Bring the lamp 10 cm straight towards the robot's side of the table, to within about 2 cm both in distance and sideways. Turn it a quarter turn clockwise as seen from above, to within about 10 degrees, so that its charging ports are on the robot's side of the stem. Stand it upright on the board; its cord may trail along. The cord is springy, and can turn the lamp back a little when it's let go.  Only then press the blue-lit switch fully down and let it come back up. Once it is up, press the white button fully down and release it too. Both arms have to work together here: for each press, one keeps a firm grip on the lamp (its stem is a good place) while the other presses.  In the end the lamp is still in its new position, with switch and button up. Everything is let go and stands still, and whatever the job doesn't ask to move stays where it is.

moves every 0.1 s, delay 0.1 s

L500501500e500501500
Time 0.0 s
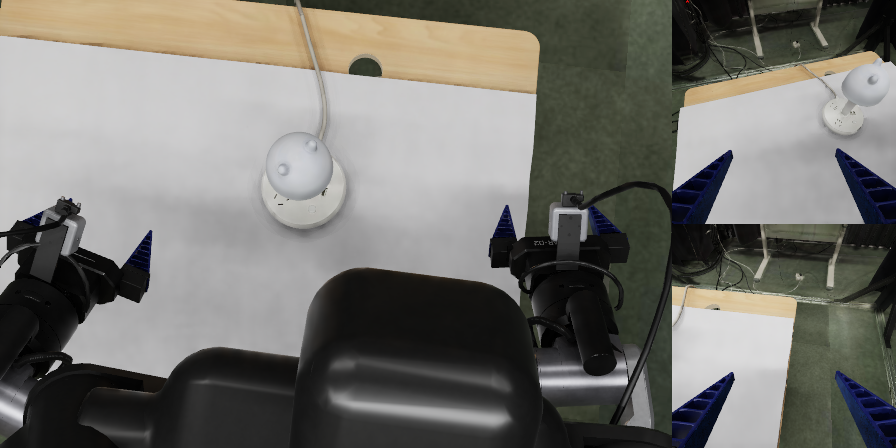C580 R564853320497558581600499504103e566786202 L428829312531558576593499463103e390748208

L500505499e501503500
L500510498499498500500e503507499
L500515498498497501500e505511499
L502520497498498501500e507514500
L503523497497497500500e508517500
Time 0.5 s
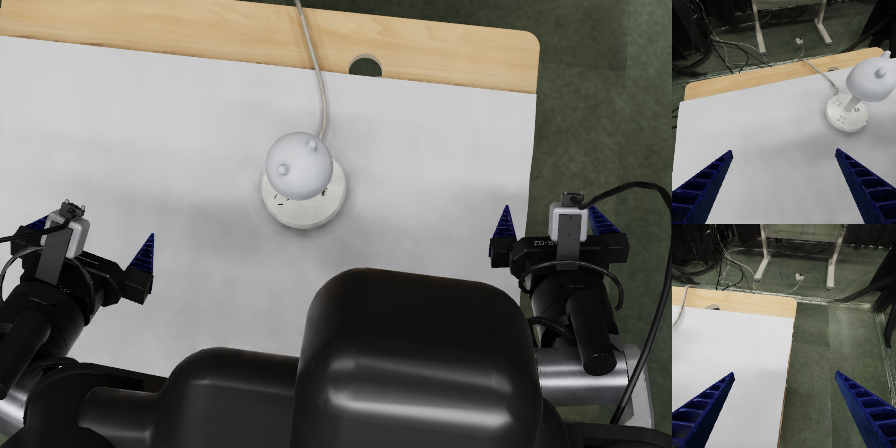C580 R564853320497558581600499504103e566786202 L428835311528559575594499465103e392752208

L505526496497497501500e510519501
L508528497497497501500e511521502
L512530496497497500500e513523503
L515530497498497501500e514524504
L519530498498497501500e515524505
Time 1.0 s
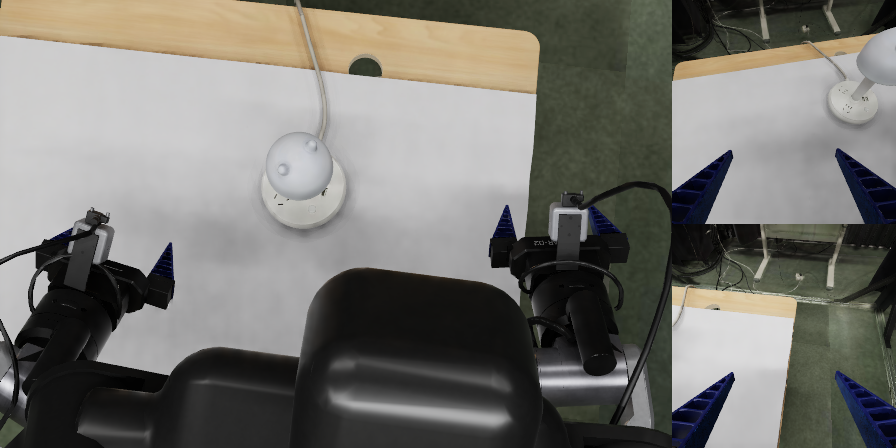C580 R564853320497558581600499504103e566786202 L433850309523563574596499471103e398763209

L524528499e517525507
L528526500499499500500e518524508
L531524501e519524509
L535519503501500500500e519523510
L537515505502500500500e520521510
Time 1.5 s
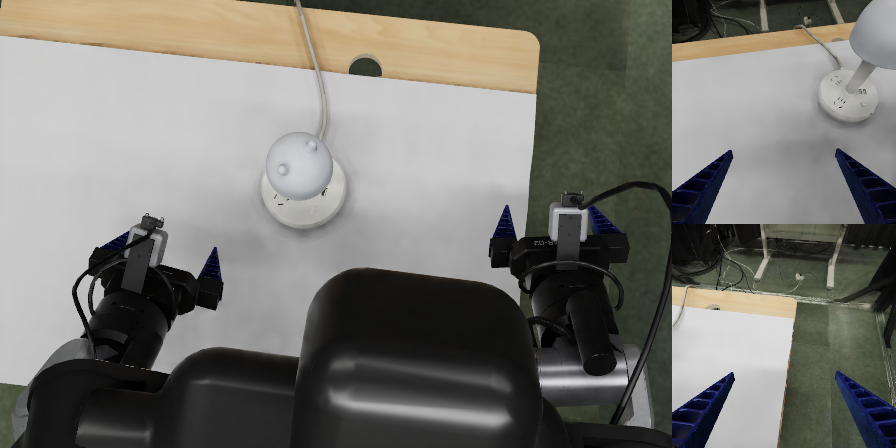C580 R564853320497558581600499504103e566786202 L447862311521564574596499474103e407775213

L540512505503501499500e520520511
L540508506504502499500e519518511
L540505505504502499500e518516511
L538501506504502499500e517514510
L536499506504503499500e515511509
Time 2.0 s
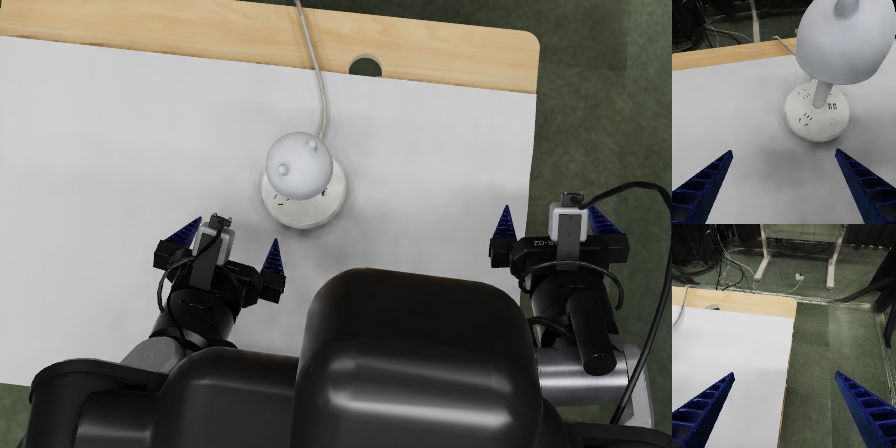C580 R564853320497558581600499504103e566786202 L467865315523558578596500471103e416783218

L531497505504503498500e513509508
L525497504503502499500e510507506
L518497502502501499500e508505505
L512497502e504503503
L504500500e502501501
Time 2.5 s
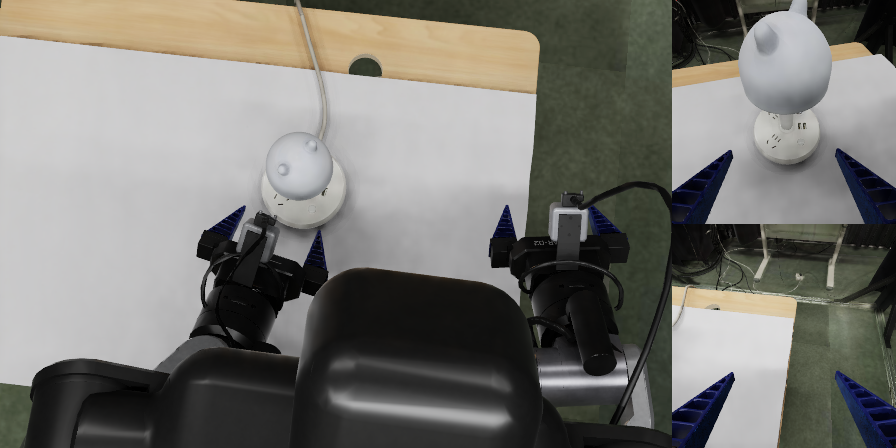C580 R564853320497558581600499504103e566786202 L479863317527553580595500468103e421787221

hold
hold
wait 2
R496501499500498500500 L501502502
R493502497500496500500 L502503505
R484505494500492500488 L505505512501498500484
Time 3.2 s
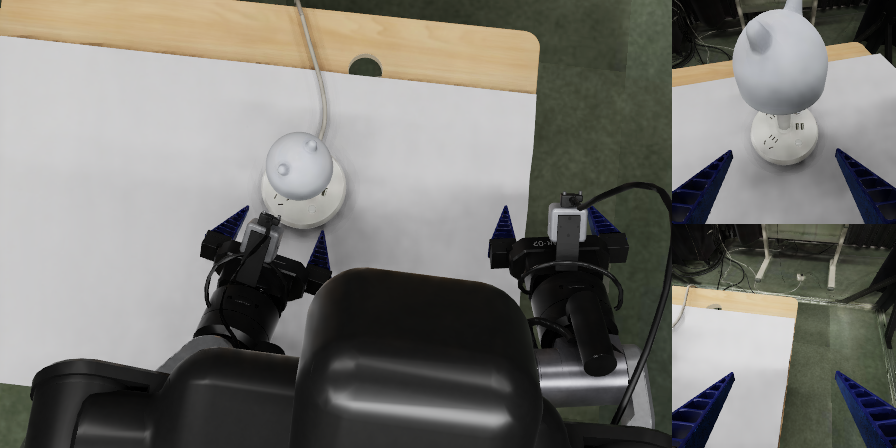C580 R563853320495558581600499506103e569786202 L479864318527553580595500468103e423788223

R476507491500488500488 L507507517501496500484
R470509489500485500481 L509510520500495500475
R467510488501483500487 L508511524500494501483e516511525
R479507492500489500494 L505506516500496500491e505506521
R482506493500491500488 L506503513501498500483
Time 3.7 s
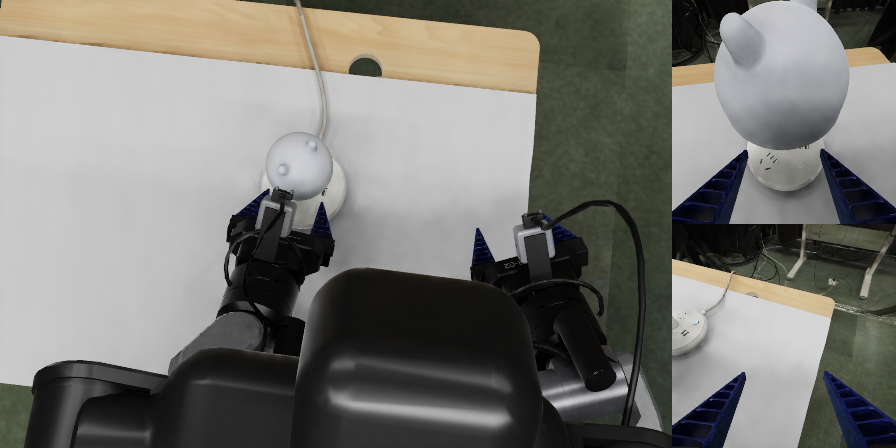C580 R550857314477557578596499529080e579783203 L483868327520553582597500476072e430792230

R478505493501489500488 L504504513500497501484
R478507491500489500493 L504503515500497501491
R488505495500494500500 L501502510e499502517
R490504496500495500491 L500501507500498500489e495501517
R489504496500494500491 L502500507500499500489
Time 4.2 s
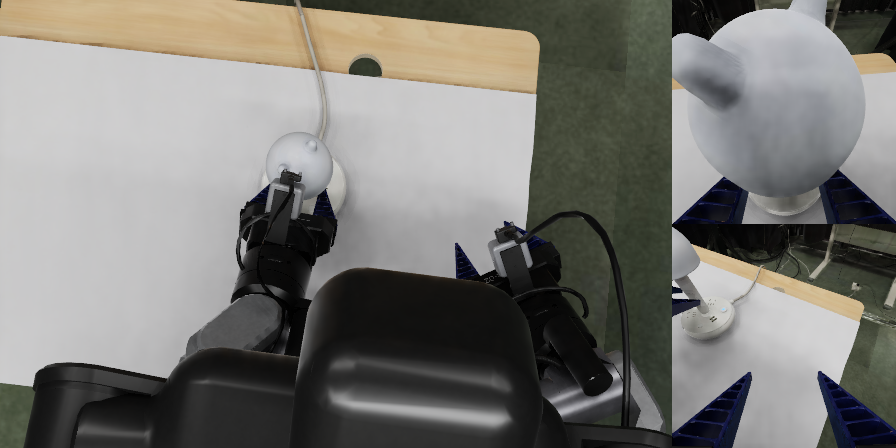C580 R542859311465557575590499543064e586781206 L484870332516553583598500481052e432794237

R489503496500494500495 L503499507500499500494
R492502497500495500500 L501500506
R493502497500496500500 L501500505e498500512
R494502498 L500500504501499500500e496500513
R496502498 L500499503
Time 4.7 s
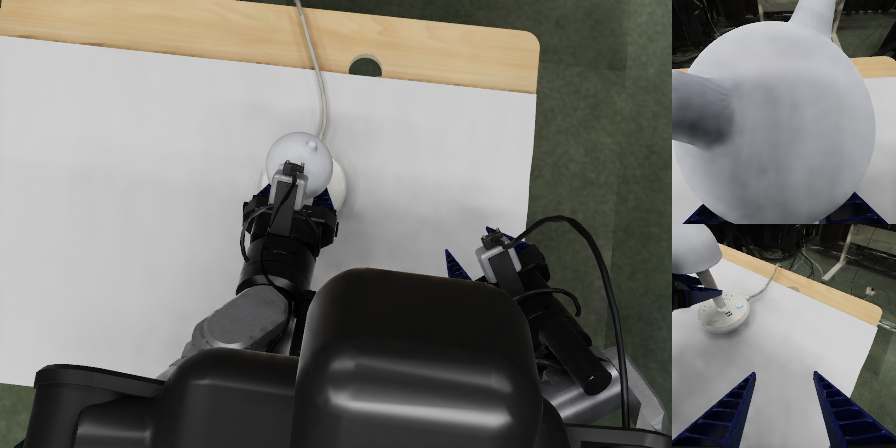C580 R538860309459556572587500549060e589780209 L485870335515553584598500483046e432794241

R497502498500498500500 L501500502
R496502498500497500500e506498505 L500500503
R496502498500497500500 L500500503
R495502498 L500500502e497499510
R498501499 L500500501500499500460e496499509
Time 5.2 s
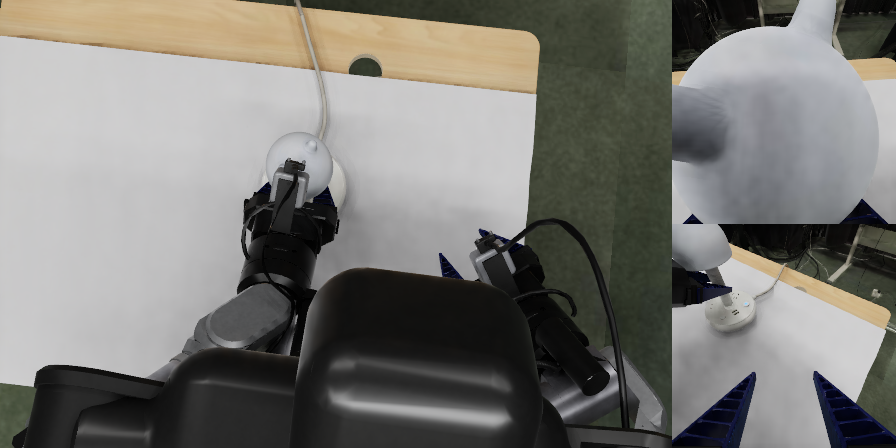C580 R536861309457556571585500552060e590780211 L485870335515553584598499483046e431794243

L500499501500500501460
L501499500500500500468
L500500500500500500479
L500500500500500500479
L500499501500500500479
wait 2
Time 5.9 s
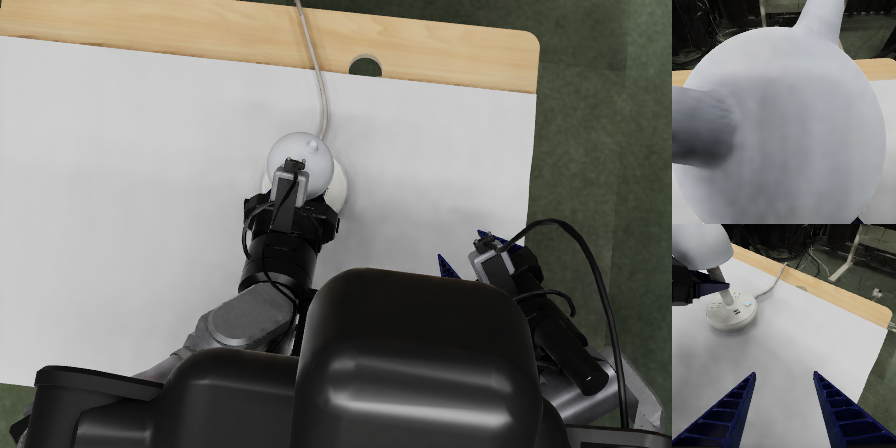C580 R536861309457556570585500552060e590780211 L485870336514553584599500483022e430794245

hold
hold
R498501499500499500495 L500498500
R496501498500498500495 L500496500
R493502497500496500494 L501493500500504500490
R491504496500494500500 L502490500500507500490
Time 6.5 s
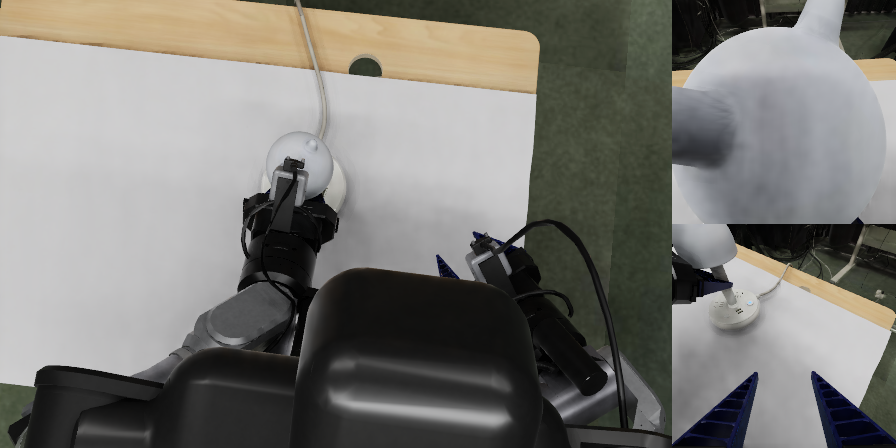C580 R534861308455556569584500555054e591780213 L485869335516554583598500481022e427793245

R488505495500493500492 L501492497501511500490
R486505494500493500494 L503495493501515499490
R485505494500492500492 L500499487500518500490e468487511
R486505494500492500494 L501498485500520500490e469486511
R486505495501492499492 L503498484500520500490
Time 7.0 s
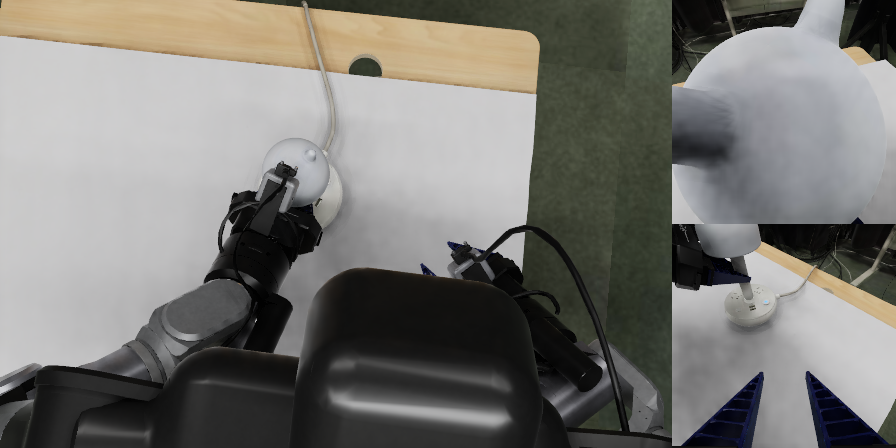C580 R527863305445556562575500566041e595779219 L484868331538554576589501455022e415789247

R485505494501492499494 L503498483501520499490
R485505494500492500492 L501498484501520499490
R486505494500492500494 L497500484500519500490
R486505495500492500492 L497500484500519501490
R486506494500492500494 L497501482499518500490
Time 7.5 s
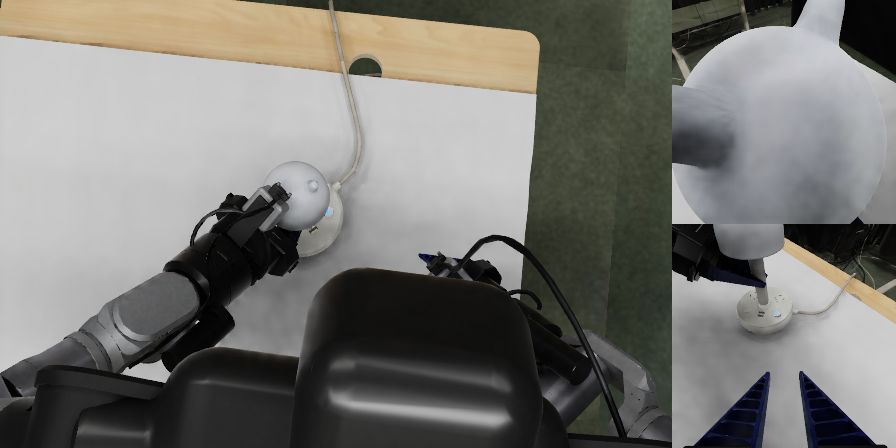C580 R518865301437555554565500576029e597779228 L486867322563553557567500425022e406784248

R486506494500492500492 L496500484500518500490
R486506494500492500494 L496500485500518500490
R486505495500492500491 L497500485499519500490
R486505494500493500494 L498500485500519500490
R486505494500492500492 L497499486501518500490
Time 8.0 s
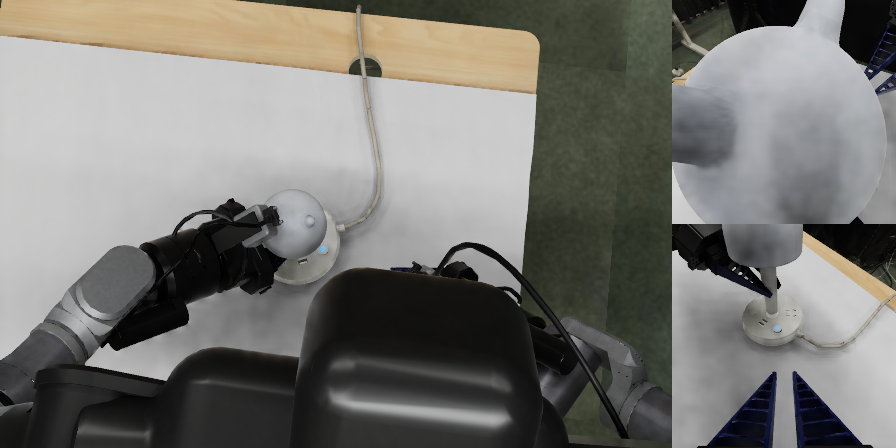C580 R511867298430555545553500585015e597778238 L484867313579553531536501407022e406783248

R485505494500492501494 L498499484499519500490
R485505496501492500494 L498500483499519500490
R483506495500492500500 L499499484500519500490
R482507497500493500500 L498500483500519500490
R483508499500494500500 L498500484500520499490
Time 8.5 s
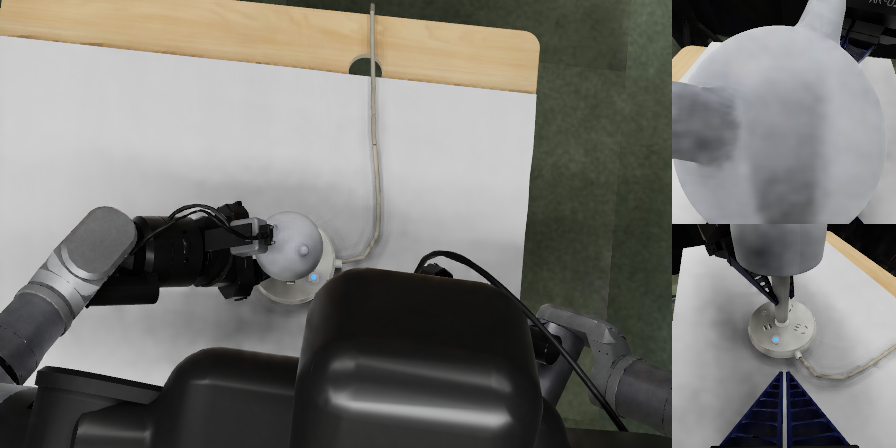C580 R502870295424555534541500591005e594779248 L484867304585553503502501400022e406782257

R484509501500496500494 L499500486499518500490
R486509504500498500494 L500499491499515500490
R486509505 L501499496500511500490
R487510506 L501501501499506500490
R489509506 L503501508499503500490
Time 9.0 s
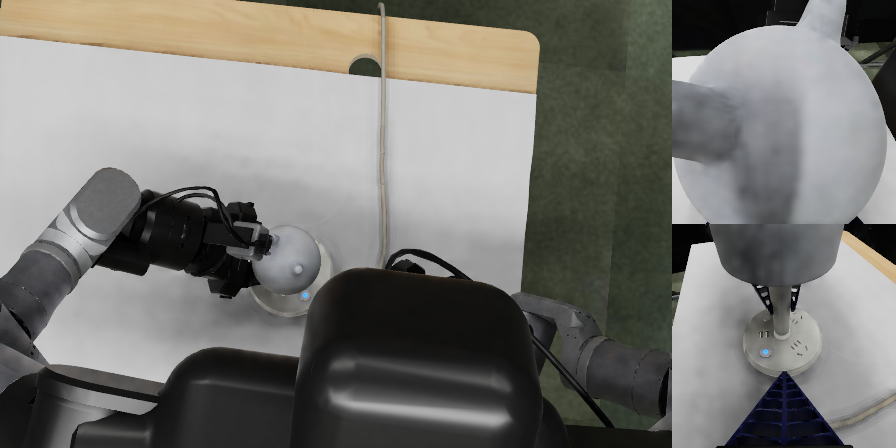C580 R494874296422554531537500593000e587782254 L483867300583553483479500402022e410782267

R492507505 L503501511
R494505504 L503501511
R497503502 L502501507
R498502502 L502501505
R497502502 L502502504
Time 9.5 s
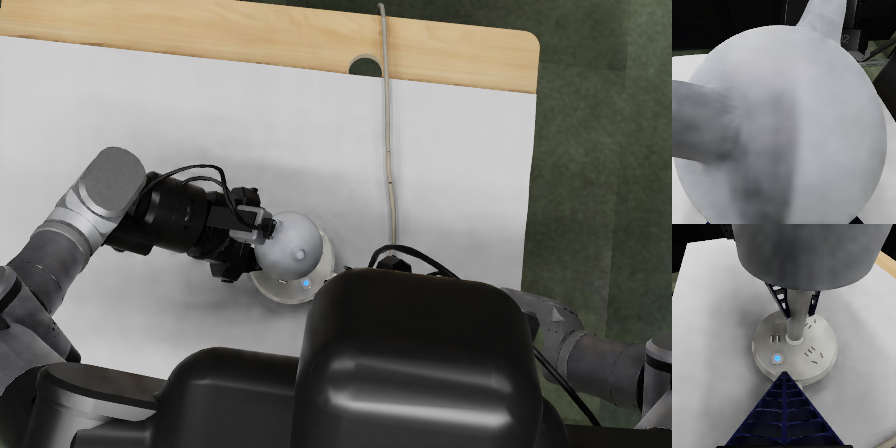C580 R491877297422555531537500593000e583783255 L484868305582554481478500402022e415782272

R496502502 L502502504
R498502502 L502501505
R498502502 L502501505
R499502501 L502500503
R498501501 L502501501
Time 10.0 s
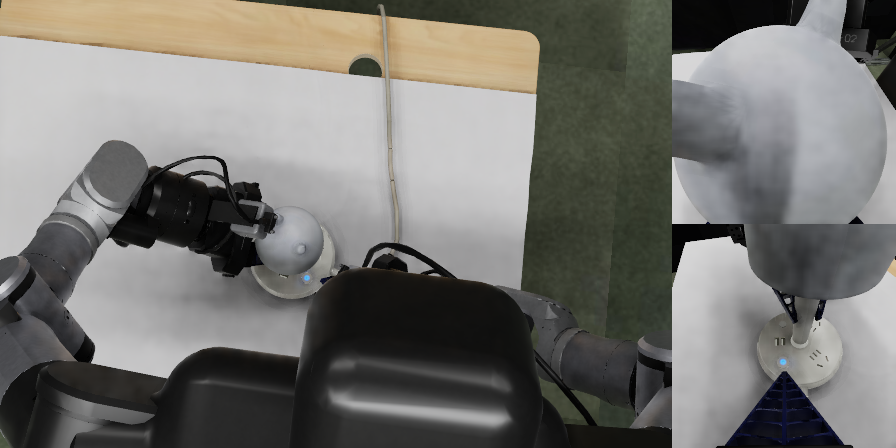C580 R490877298422554531537500593000e581784256 L484870307582554481478500402022e418783275

R498502501 L502501501
R498501501
hold
hold
hold
